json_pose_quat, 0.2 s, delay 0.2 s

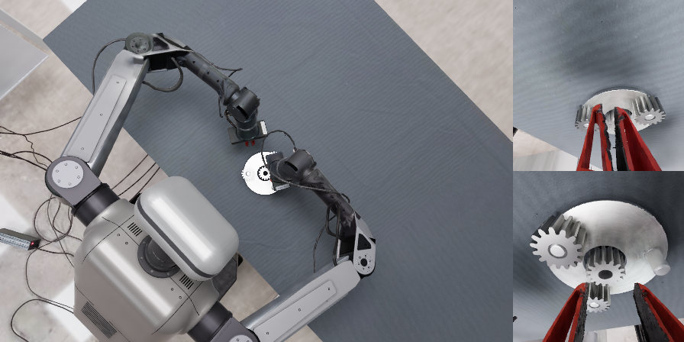R 329 -37 62, -23 15 -96, -49 -87 -2, 36. L 352 69 75, -16 -26 -95, 85 -52 0, 8. Camera 267 -36 1303, 3 3 -100, 71 -70 1
{"right": {"position": [0.329, -0.037, 0.062], "rotation": [0.044, -0.958, 0.249, 0.132], "gripper": 0.036}, "left": {"position": [0.352, 0.069, 0.075], "rotation": [0.075, 0.862, 0.483, -0.137], "gripper": 0.008}}

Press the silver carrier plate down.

{"right": {"position": [0.343, -0.057, 0.060], "rotation": [0.081, -0.905, 0.383, 0.169], "gripper": 0.018}, "left": {"position": [0.335, 0.055, 0.080], "rotation": [0.055, 0.913, 0.376, -0.147], "gripper": 0.018}}
